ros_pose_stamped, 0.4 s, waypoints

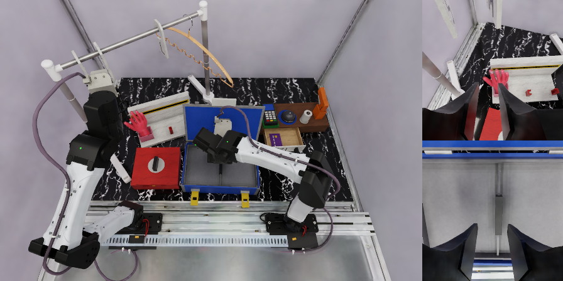R 223 -19 140, 54 -1 -84, -3 -100 -1, 38. L 287 318 384, 92 31 -25, 31 -95 -3, 24. Camera -171 12 947, 50 0 -86, 0 -100 0
right_pose: {position: {x: 0.2228, y: -0.0192, z: 0.1399}, orientation: {x: 0.959, y: -0.015, z: 0.281, w: 0.000}}
right_gripper: {position: 0.0383}
left_pose: {position: {x: 0.2872, y: 0.3183, z: 0.3836}, orientation: {x: -0.782, y: -0.116, z: -0.602, w: 0.110}}
left_gripper: {position: 0.0241}

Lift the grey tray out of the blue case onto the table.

right_pose: {position: {x: 0.2152, y: -0.0253, z: 0.1192}, orientation: {x: 0.967, y: -0.016, z: 0.256, w: 0.000}}
right_gripper: {position: 0.0384}
left_pose: {position: {x: 0.2958, y: 0.3140, z: 0.3786}, orientation: {x: -0.785, y: -0.108, z: -0.601, w: 0.105}}
left_gripper: {position: 0.0242}
